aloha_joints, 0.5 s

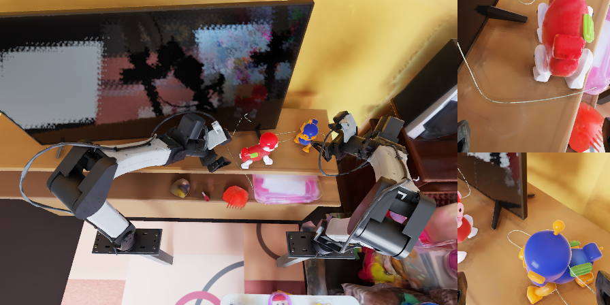R joints -28 78 47 -29 -57 -57, 320 -320 310, 63 61 -48, 70 -71 2, 94. L joints -37 94 49 -2 21 21, 295 14 236, 29 -67 -68, -91 -41 1, 98. Camera -128 -8 1015, 47 0 -88, 2 -100 1
[-0.640, 1.649, 0.860, -0.030, 0.370, 0.361, 1.00, -0.485, 1.361, 0.814, -0.507, -0.986, -0.997, 0.95]

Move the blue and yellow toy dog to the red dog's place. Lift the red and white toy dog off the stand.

[-0.695, 1.825, 0.957, 0.066, 0.468, 0.421, 1.00, -0.482, 1.371, 0.738, -0.387, -0.942, -0.895, 0.94]
